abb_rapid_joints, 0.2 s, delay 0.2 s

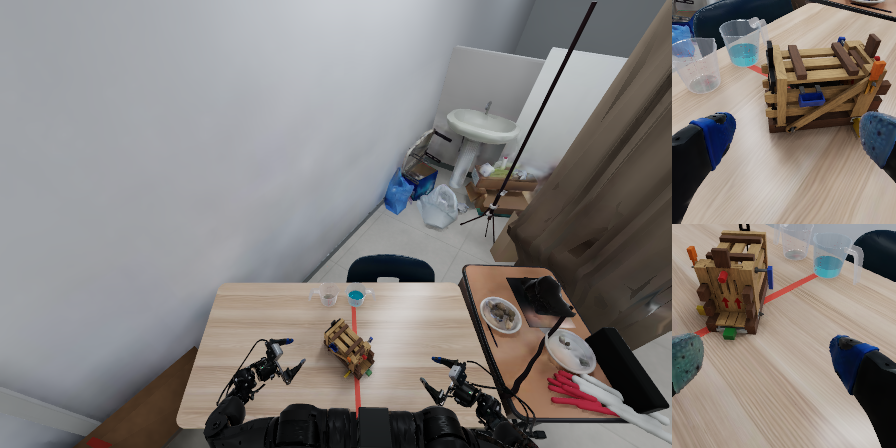R joints -23 66 -18 73 22 37 54, 232 -237 183, 62 76 -22, 77 -63 0, 79. L joints -1 -66 34 70 -27 -42 -45, 279 217 185, 59 -78 -21, -80 -60 1, 79. Camera -109 75 1221, 70 2 -71, 3 -100 1
T_ROB_R: MoveAbsJ [-22.7,66.0,-18.0,73.0,21.9,37.3,54.2], vmax, fine, tool0;
T_ROB_R: g_MoveTo 79.1;
T_ROB_L: MoveAbsJ [-0.8,-66.1,33.9,70.3,-26.6,-42.0,-45.3], vmax, fine, tool0;
T_ROB_L: g_MoveTo 78.8;

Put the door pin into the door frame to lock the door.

Stop;
